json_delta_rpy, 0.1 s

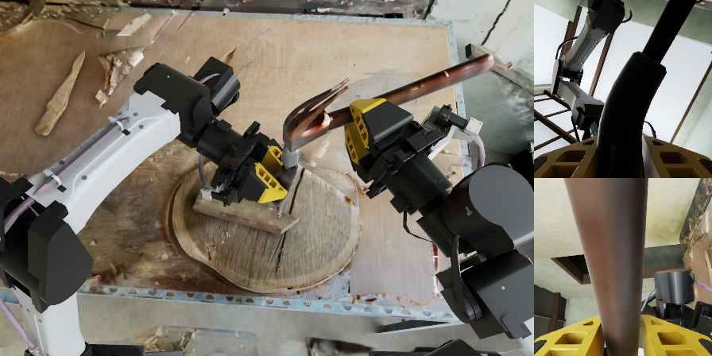R 304 -130 386, 82 57 2, -4 9 -99, 21. L 260 -40 265, -51 -84 -19, 83 -42 -36, 23. Camera 41 -31 805, 39 2 -92, 2 -100 -1

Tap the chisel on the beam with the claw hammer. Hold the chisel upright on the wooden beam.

{"right": {"grip": 0.00}, "left": {"position": {"x": -0.2, "y": 0.1, "z": 0.8}, "rotation": {"roll": 0.1, "pitch": 0.2, "yaw": 0.0}, "grip": 0.00}}
